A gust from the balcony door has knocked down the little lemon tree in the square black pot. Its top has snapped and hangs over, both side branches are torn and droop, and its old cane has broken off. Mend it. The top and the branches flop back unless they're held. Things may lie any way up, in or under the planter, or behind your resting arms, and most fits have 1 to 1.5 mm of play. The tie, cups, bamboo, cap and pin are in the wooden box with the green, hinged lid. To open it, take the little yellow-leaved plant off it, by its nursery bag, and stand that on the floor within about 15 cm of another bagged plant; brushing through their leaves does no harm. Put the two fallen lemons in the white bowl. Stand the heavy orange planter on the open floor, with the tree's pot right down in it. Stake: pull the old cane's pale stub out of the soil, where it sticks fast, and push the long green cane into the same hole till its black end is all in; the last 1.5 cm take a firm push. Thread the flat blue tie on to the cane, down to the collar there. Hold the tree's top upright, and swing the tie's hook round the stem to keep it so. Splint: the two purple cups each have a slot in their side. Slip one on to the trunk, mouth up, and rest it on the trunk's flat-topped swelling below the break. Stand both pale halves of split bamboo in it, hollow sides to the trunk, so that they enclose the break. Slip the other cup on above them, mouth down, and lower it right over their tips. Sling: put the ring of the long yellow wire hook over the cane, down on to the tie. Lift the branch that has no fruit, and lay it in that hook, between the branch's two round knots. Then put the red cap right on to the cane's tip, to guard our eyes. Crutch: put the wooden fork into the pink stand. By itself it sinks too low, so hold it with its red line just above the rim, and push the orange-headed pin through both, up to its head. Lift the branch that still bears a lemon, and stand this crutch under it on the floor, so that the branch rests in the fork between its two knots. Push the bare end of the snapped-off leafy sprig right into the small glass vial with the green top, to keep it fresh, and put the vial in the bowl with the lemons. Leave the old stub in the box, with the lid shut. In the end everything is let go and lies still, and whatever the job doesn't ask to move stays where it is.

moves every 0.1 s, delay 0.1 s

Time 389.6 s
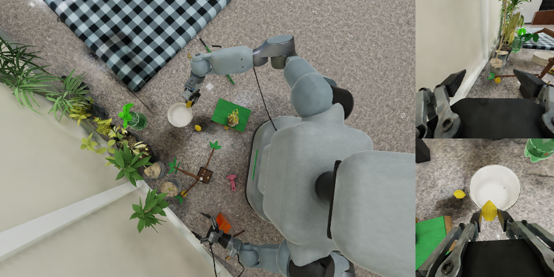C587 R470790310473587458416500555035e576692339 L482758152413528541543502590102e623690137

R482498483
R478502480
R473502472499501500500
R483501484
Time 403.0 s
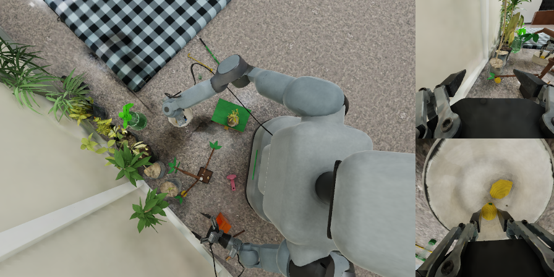C587 R453811305493599514411500455036e532691320 L482758152413528541543502590102e623690137

R501505499500500500516
R501503499500500500516
R501501499500500500512
hold
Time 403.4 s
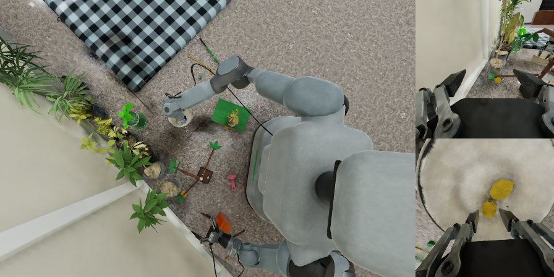C587 R453812305493599514411500455048e532691319 L482758152413528541543502590102e623690137

hold
hold
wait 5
R501485498 L503500500497500494460
R502470496 L506501500493501489460
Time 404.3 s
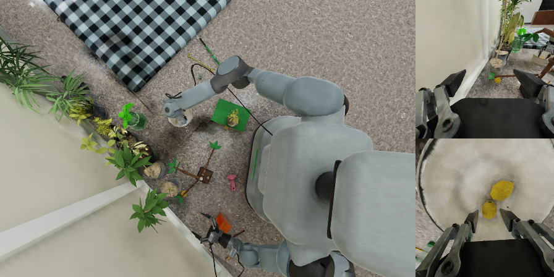C587 R454811305493599514411500455050e532691320 L483759152414530541543502590096e623689137

R498472494 L504495500494502492460
R500471493496501500540 L504495501493501490474e503481479
R508468494494502498540 L507499500491501486486e503478476
R503477499497501500529 L505495505495503492495
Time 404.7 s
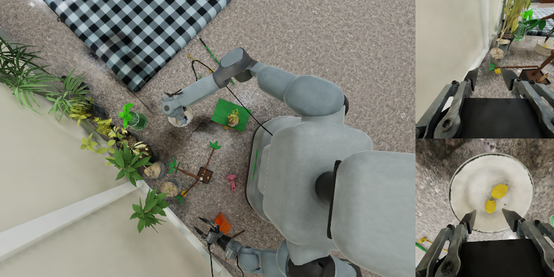C587 R456801303495599512410501456070e535688326 L485760151421549537544503590049e625683132

R504477496495501500511 L503495503496502495500
R512472495493502497500 L506500500494501491500
R513466500492503497500 L505497501494501490500
R506477497495502499500 L501495501496501495500
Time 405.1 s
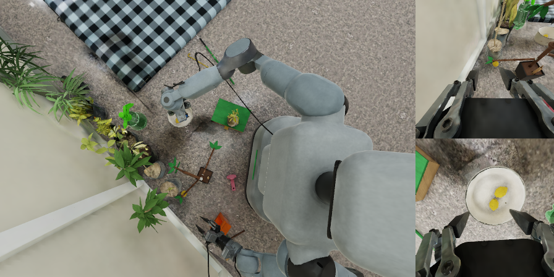C587 R461790303499600504409501459090e539684333 L488760152429561534546504589047e625679127

R506477498495502499500 L502497500496501495500
R512471495492503498500 L505500499494501491500
R513466499492503498500e511479522 L504497500493501491500
R508479498495501499500e504481515 L501496502496501495500
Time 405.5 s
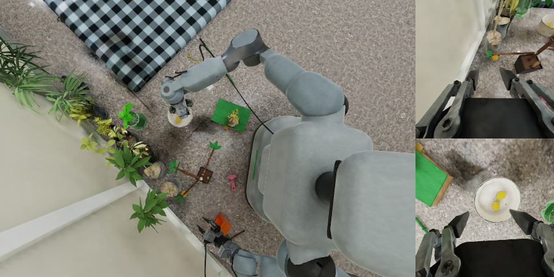C587 R466780301502600494407500463090e544680339 L490760152437572530547505588047e623677123

R511481499494502498500 L501497502496501494500
R520477495490505497500 L504499500494501491500
R520475499491505497500 L502496502494502492500
R524480496489506497500 L503497503494502490500e472488465
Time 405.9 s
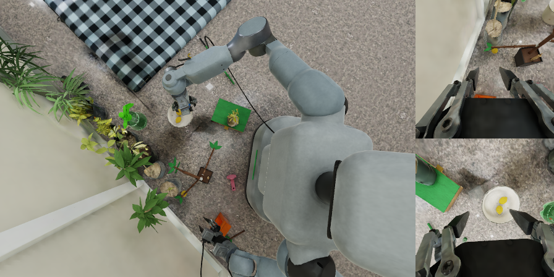C587 R472771300505598483405500468090e549674346 L492760151446581525549506587047e618675116

R529484494487507497500e526482519 L504497502493502488500e432444418
R523491499491505498500e519482515 L504498503494503491500
R525495498492505498500 L513504501492504488500e416435439
R530494493488508497500 L514503501491503486500e405437454
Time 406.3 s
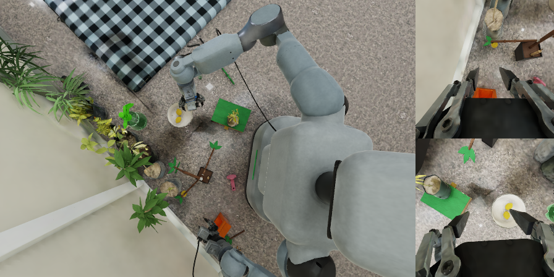C587 R483765298507594467403499477090e559668352 L492759151459589518550505587047e597661095

R525497499492506497500 L508501501493503490500
R524496498492506498500 L508501501494503491500
R529493492489508499500 L508501500493501488500e432466494
R530497498492507498500 L503498499493502491500e431464498
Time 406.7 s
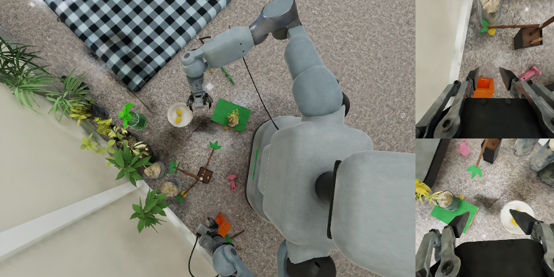C587 R493763296506588453401500487090e569663356 L497760152476596510552504585047e568643084

R530496496492507499500 L502499498494503492500
R531494494491508500500 L507501498494502490500
R536496496492508499500 L504500495492502490500e423454527
R536500494493508499500 L505501497492502490500e429462533
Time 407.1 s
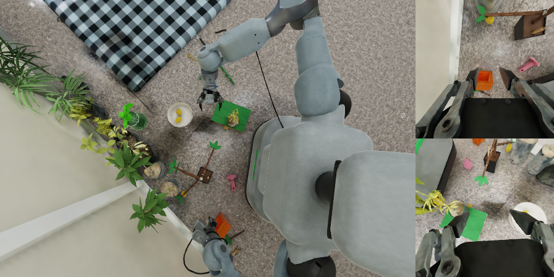C587 R506761295501582442400500499090e581655359 L499760152490599503554503584047e539627088

R538504494493508499500 L504501496492502489500
R537505494493507499500 L505502498493501490500
R533514495495506499500 L502502498493502491500e454481537
R529522495496506499500 L505503498493502489500e452480544
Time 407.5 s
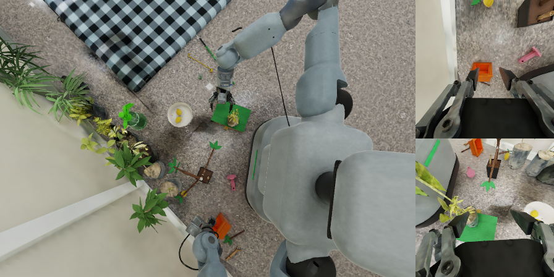C587 R519763292494576435401500510090e589646361 L502760152506600492556503583047e516617100

R528523496497505499500 L503502496493502490500
R524527499498504500500 L505505496494501491500
R520530499498504500500 L506506498494501491500e466493543
R521533498498504500500 L506507498494501490500e463493551
